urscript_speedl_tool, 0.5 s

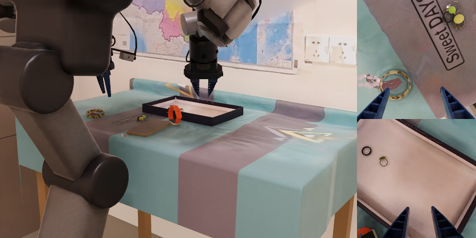R 84 307 1458, 3 87 50, 100 0 -5, 28. L -246 305 1481, 13 99 4, 41 -2 -91, 66. Camera 398, 0 26 97, 100 0 0

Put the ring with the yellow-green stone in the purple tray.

speedl(in_tool([-0.154, 0.169, -0.115, -0.24, 0.03, 0.42]), a=5) # right
rq_move(184) # right
speedl(in_tool([0.143, 0.130, 0.061, 0.13, 0.05, 0.62]), a=5) # left
rq_move(174) # left
